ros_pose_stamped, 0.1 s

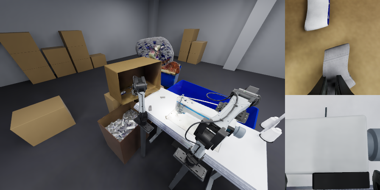R 277 -271 313, 49 0 -87, 1 -100 0, 98. L 237 611 47, 30 49 -82, 85 -53 0, 12. Camera -417 -184 792, 56 57 -60, 71 -70 0
right_pose: {position: {x: 0.2775, y: -0.2713, z: 0.3132}, orientation: {x: 0.967, y: 0.004, z: 0.255, w: 0.000}}
right_gripper: {position: 0.0982}
left_pose: {position: {x: 0.2369, y: 0.6110, z: 0.0471}, orientation: {x: -0.834, y: -0.463, z: -0.262, w: 0.146}}
left_gripper: {position: 0.0124}

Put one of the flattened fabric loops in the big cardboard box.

right_pose: {position: {x: 0.2774, y: -0.2713, z: 0.3133}, orientation: {x: 0.967, y: 0.004, z: 0.255, w: 0.000}}
left_pose: {position: {x: 0.2371, y: 0.6113, z: 0.0472}, orientation: {x: -0.833, y: -0.464, z: -0.263, w: 0.145}}
left_gripper: {position: 0.0000}
